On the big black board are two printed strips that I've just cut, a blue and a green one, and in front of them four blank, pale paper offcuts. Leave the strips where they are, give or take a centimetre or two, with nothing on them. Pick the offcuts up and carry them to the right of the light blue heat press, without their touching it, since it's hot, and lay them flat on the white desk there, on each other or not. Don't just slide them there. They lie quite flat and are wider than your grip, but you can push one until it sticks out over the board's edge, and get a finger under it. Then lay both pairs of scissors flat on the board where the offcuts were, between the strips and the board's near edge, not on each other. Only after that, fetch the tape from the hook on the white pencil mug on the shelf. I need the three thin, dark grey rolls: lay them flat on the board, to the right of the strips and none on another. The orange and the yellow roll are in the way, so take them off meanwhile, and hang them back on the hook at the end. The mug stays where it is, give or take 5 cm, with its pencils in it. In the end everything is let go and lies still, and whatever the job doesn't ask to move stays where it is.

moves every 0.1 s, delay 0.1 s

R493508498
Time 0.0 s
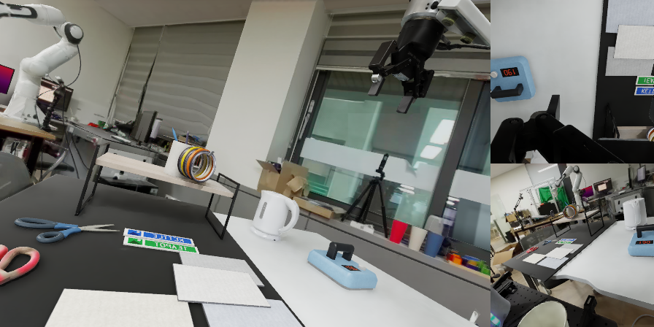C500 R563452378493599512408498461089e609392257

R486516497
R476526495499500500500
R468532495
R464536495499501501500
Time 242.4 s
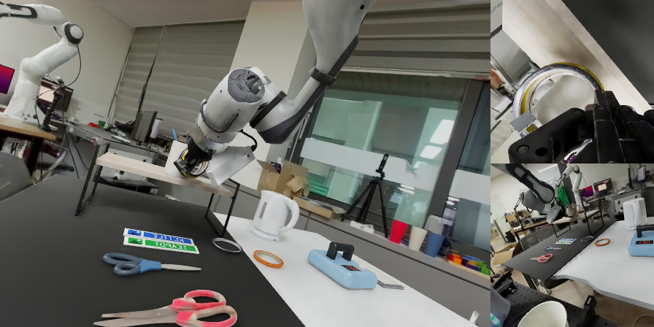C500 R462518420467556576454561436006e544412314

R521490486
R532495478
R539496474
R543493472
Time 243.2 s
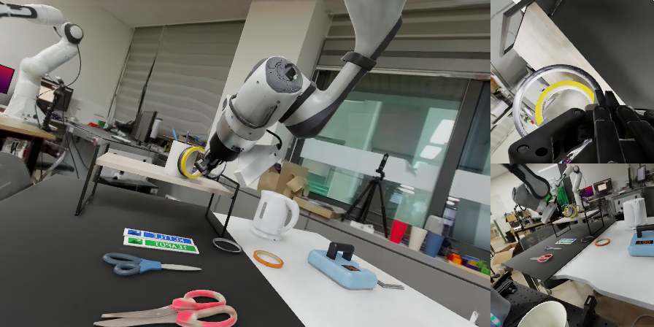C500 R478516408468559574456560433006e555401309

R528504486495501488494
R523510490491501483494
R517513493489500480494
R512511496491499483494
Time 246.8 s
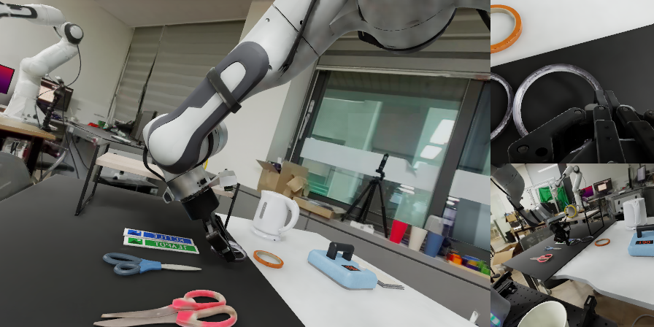C500 R510557389571570509510503401006e533433324

R494517497496502501494
R495515497496502501494
R495514497496502501494
R496513496496503501528
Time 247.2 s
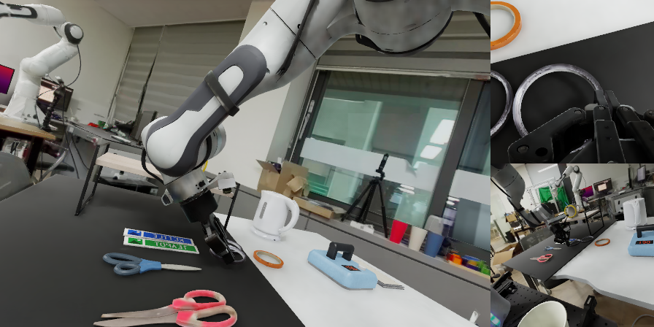C500 R510559389571569509510503401006e532434324

R496513496496503501528
R497512497497502501526
R498508498498501500517
R499504499498500500508
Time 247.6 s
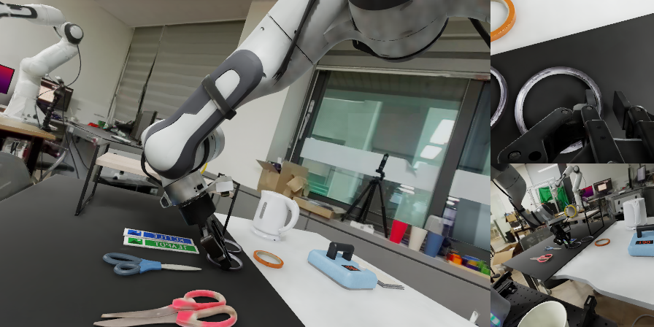C500 R509562389571570506508501400029e532436325

hold
R500497499
R501496499
R501497499
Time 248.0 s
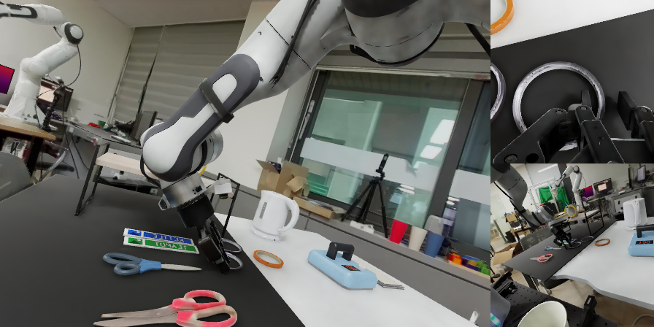C500 R509563389571571506508500400034e532438326

R501498499
R501498499
R501498499
R501498499
R501498499
R501498499
R501498499
R501498499
R501498499
R501498499
R501498499
R502499499
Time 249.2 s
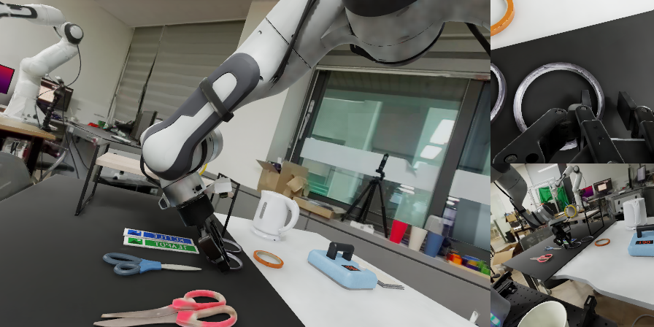C500 R509562389571571505508500400034e532438326

R502500499
hold
hold
hold
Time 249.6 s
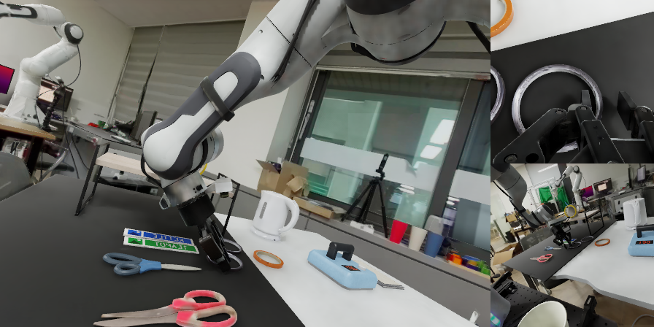C500 R509562388571570505508499400034e532437326

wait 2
R499492501
R499483501
R496466502503500503500
R494451503504500505500
R488452506509501511500
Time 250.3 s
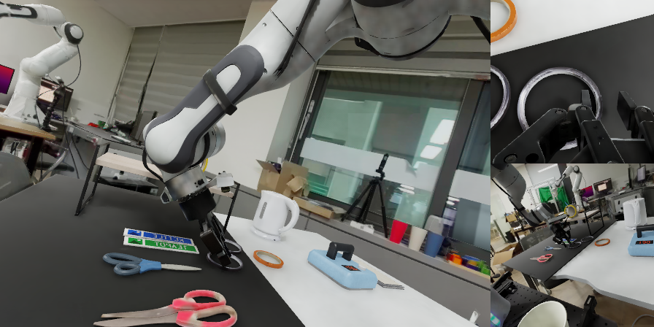C500 R508557389569572506508500400034e533434325

R484458509513501516500
R481469510516501520500
R481475511517501521500
R481478512518501521500
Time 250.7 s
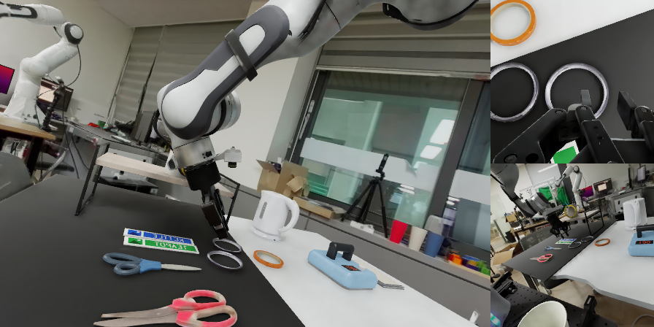C500 R501545392557581513506512401034e539421321

R481479513518501521500
R481478513519501522500
R480477513519502522500
R480476513518502522500
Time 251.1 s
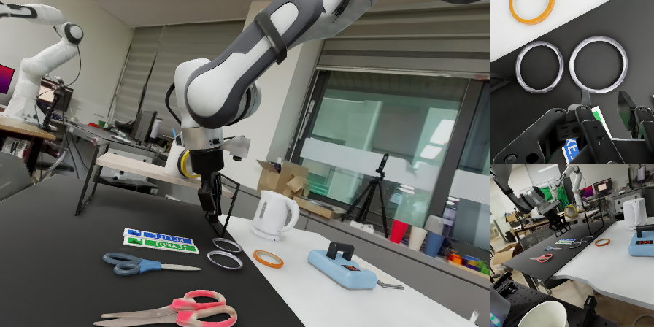C500 R493539396537589527501529404034e546412317

R479476512518502522500
R478476512518502522500
R477476512517502522500
R477476512517501522500
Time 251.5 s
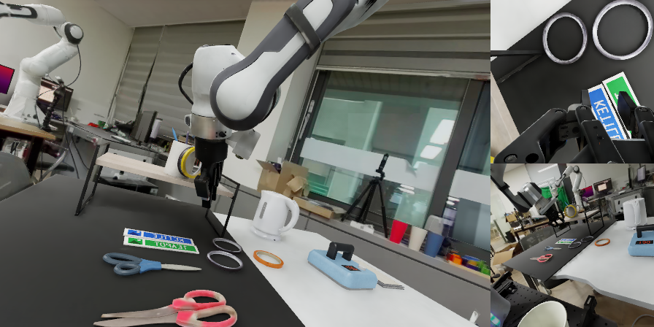C500 R486532400516589542491544411034e551405313

R476476513517501522500
R476476513517501523500
R475477513516502523500
R474477513516502523500
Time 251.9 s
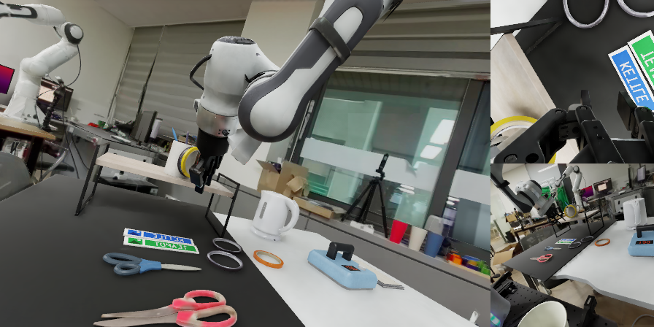C500 R478524404496582557479555419034e553403310

R473476513516502522500
R473480514515501520500
R475486514512501515500
R472487517512500514500
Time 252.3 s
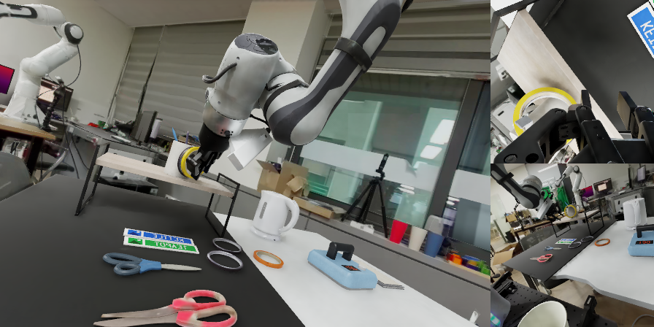C500 R474517405480571568464559428034e551402305

R473490518510500511500
R474490518510499510500
R475490518510499510500
R480492516509499507500
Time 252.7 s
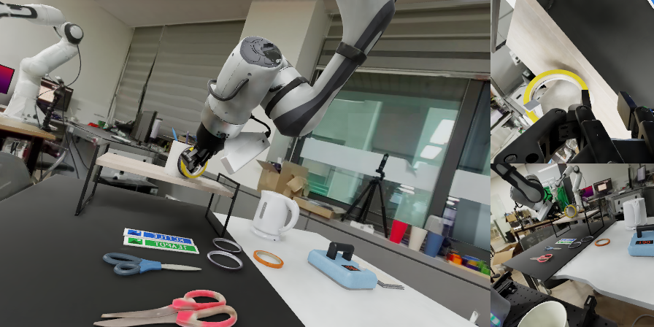C500 R470514407472562573456559433034e548404303

R482495514507500504500
R485497512505500502500
R487498511504499501500
R488499511504499500500
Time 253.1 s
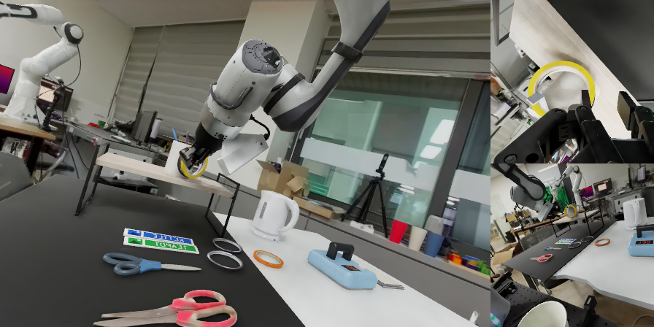C500 R468512408470559575453559435034e547404303

R488499510504499500500
R489500509504499500500
R492501506
R495501503
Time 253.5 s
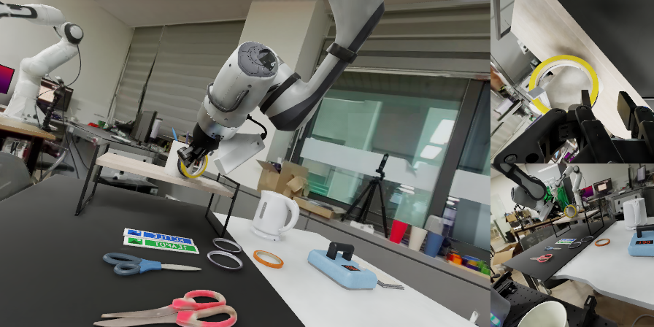C500 R466512410469556576453561436034e546406303

R498500501
hold
R502498499
R502498499
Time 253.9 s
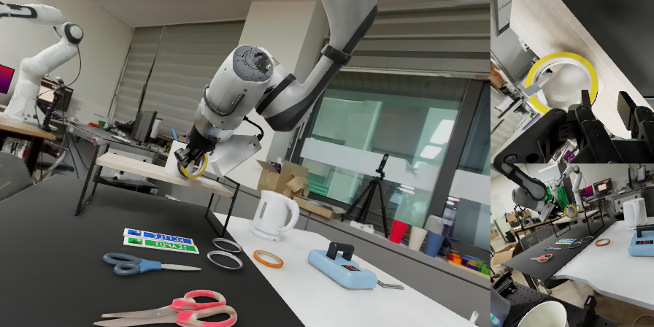C500 R464512411469556577453562437034e544407304

R502498499
R502498499
R502498499
R502498499
R502498499
R502498499
R502498499
R502499499
R503499499
R503500499
R503501499
R502501499
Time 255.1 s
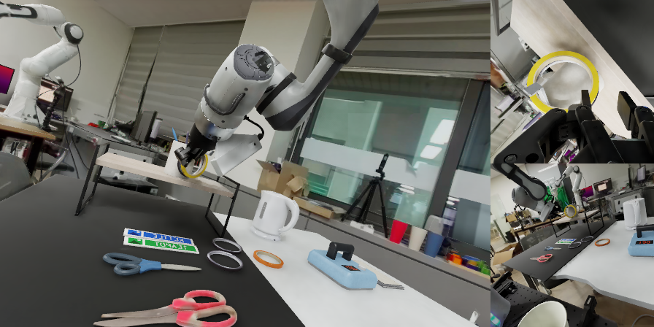C500 R464512410468556577453561436034e544407304

hold
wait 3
R498503505
R497506510
R495511517
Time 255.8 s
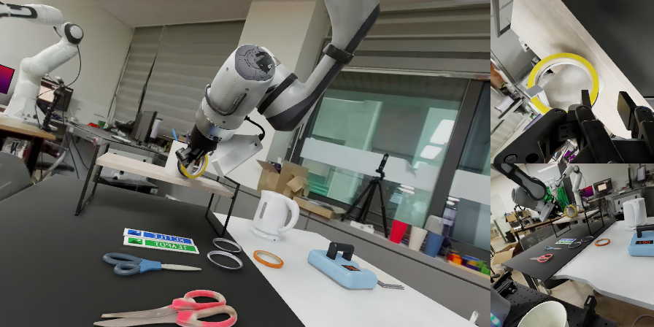C500 R465512410469556577453562436034e545406304

R492515523500499500500
R489516521
R486519519
R484520516
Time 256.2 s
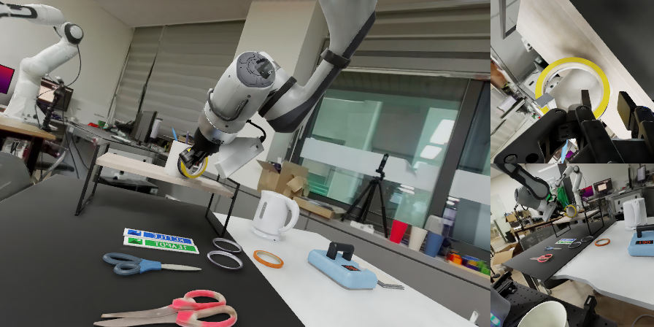C500 R466513415469555578453563438034e544408306

R484520514
R485519513498498500500
R486519512497498500500
R486518511497498500500
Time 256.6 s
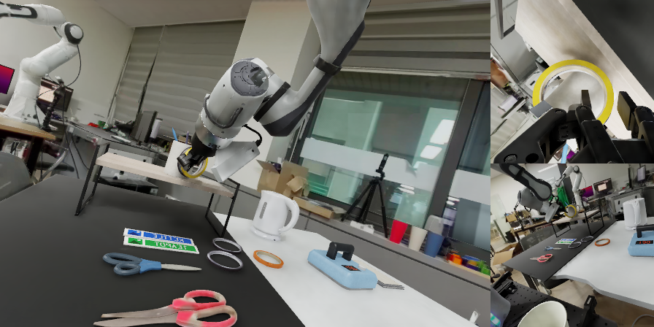C500 R465515419469554578453563438034e541411308

R486517511497498500500
R487517510497498500500
R488516508497499500500
R489515505497499500500
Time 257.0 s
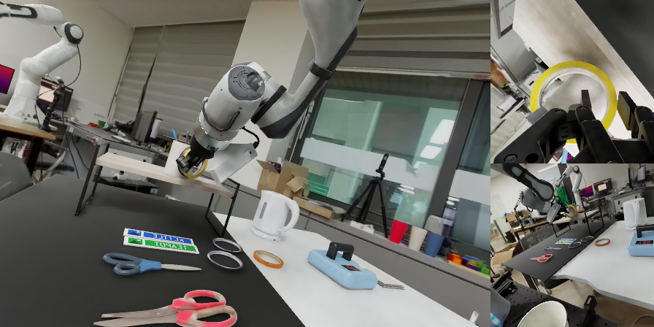C500 R464517421469554578454563438034e540413310

R489514503497499501500
R490513502497499501500
R491512502497499501500
R491512502497499500500
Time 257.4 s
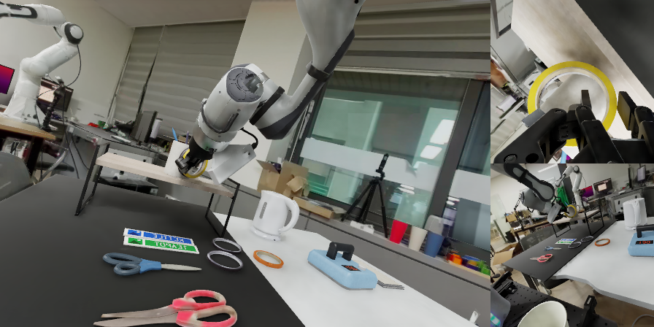C500 R463517422469554578454563438034e539414311

R493511503498499500466
R494508502498500500466
R496505501499500500469
R498501500500500500479
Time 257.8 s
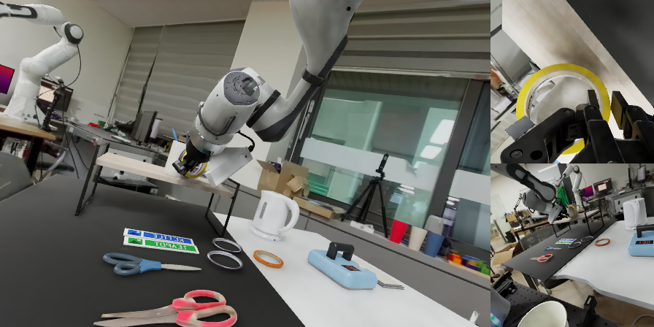C500 R461520422468556577454562436016e538417312

R500498500500500500488
R501498499500500500489
R502498499500500500489
R502498499500500500489
R502498499
R502498499
R502498499
R502498499
R501498499
R501498499
R501498498
R501498498
R501498498
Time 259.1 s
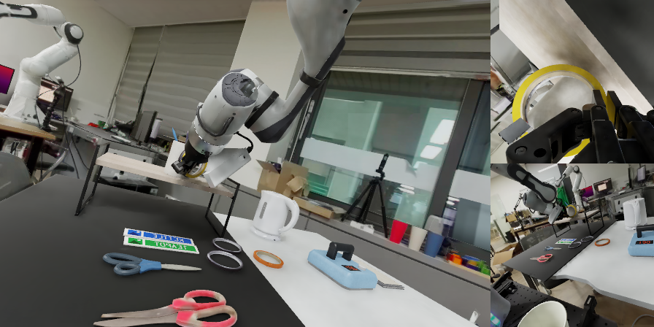C500 R461521422468556577454562436010e537417312

R501499498
R502500499
R502500499
hold
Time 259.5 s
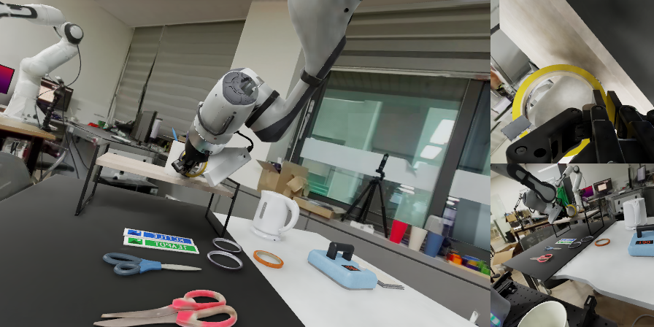C500 R461520422468556576454561436010e537417312

hold
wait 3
R500494501
R500488501
R500483501
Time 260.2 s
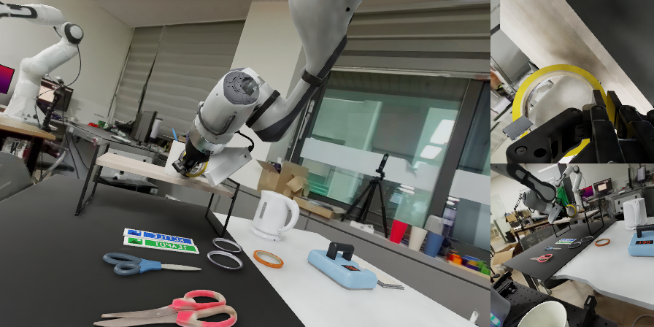C500 R461520422468556576455562436010e538416312

R501480500
R512484493
R522490485
R532495476
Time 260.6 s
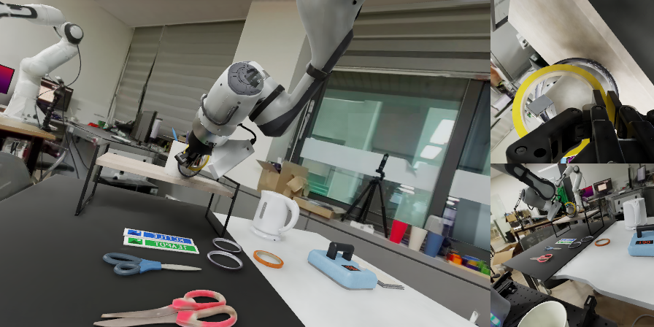C500 R461515422467556576455562435010e540413311

R538495471
R541494469501502502490
R533493473501503502490
R534494473500503501490
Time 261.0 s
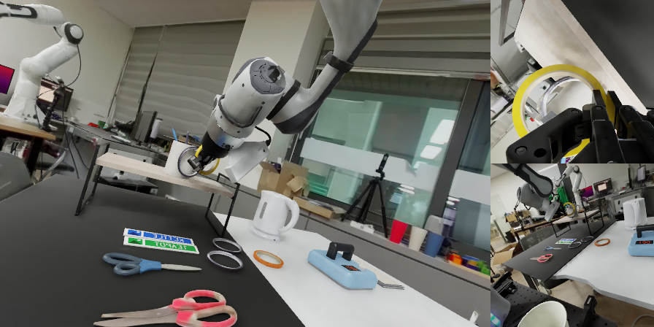C500 R472515415468558575457562434010e547406308

R536495474500503500490
R541496474500502499490
R534496481e529480492
R537502487496502493490
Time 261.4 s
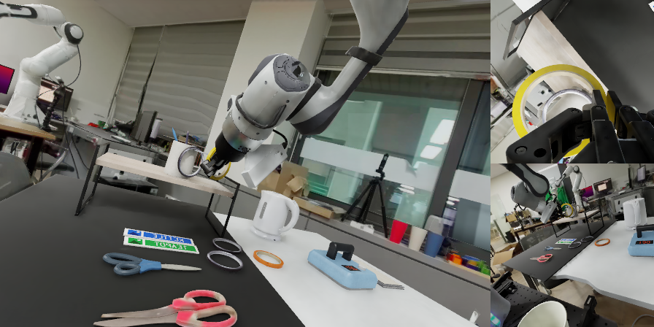C500 R481515407469560574457561433010e554400305

R539508492492501486490
R531508497492502488490
R531511498491502487490
R521508499493501491490
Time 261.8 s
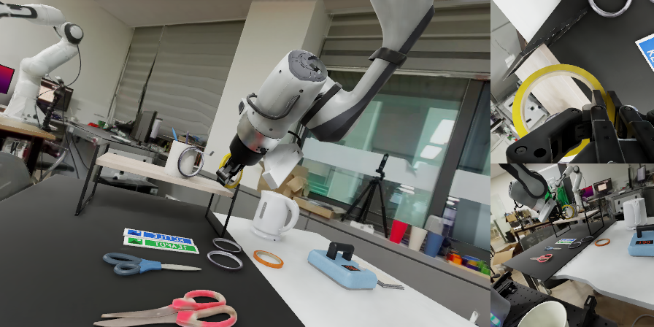C500 R492518403476568570464561429010e559397305

R522510498492501489490
R519509500494501490490
R514506501496501493490
R518508501495501491490
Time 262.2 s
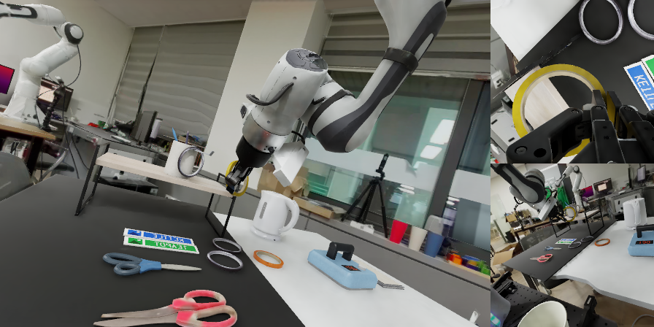C500 R498521402484575564471559424010e560397304

R518507501495501492490
R527510500492502488490
R525507502493502490490
R520503503495502493490
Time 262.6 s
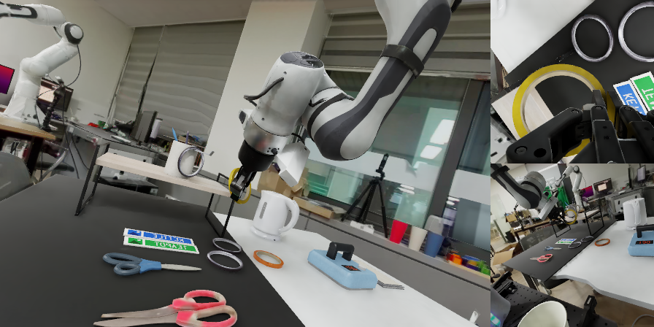C500 R502524401491580559478556420010e560396304

R526506501493502489490
R535511499490502484490
R529509499492503487490
R533512497490502485490
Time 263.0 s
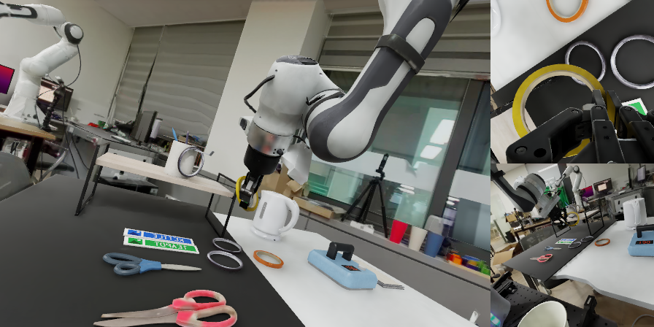C500 R509527400501585553485552416010e563395306

R538515496488502483490
R531512498490503487490
R533514497489503485490
R537516496488503483490
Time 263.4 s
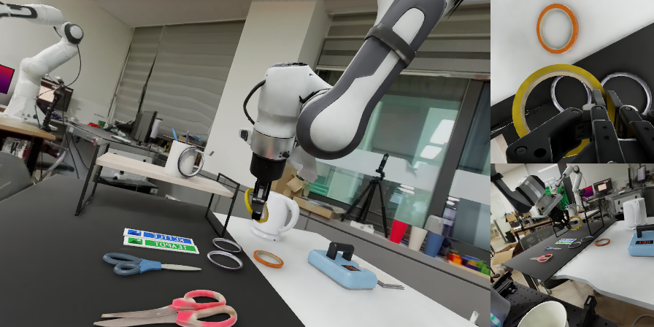C500 R518532398514589544493545411010e564395307

R528513498490503486490
R529515500489503485490
R533518502488503482490
R525516505491503486490
